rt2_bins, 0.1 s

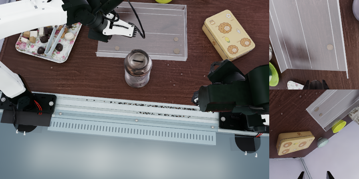R 100 -216 234, 70 10 -71, 38 78 49, 29. L 249 116 143, 34 -21 -92, -92 15 -37, 17. Camera -166 5 817, 30 1 -95, 9 -100 2

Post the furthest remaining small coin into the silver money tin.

0 133 125 124 147 132 100 181 121 126 135 151 120 104 220
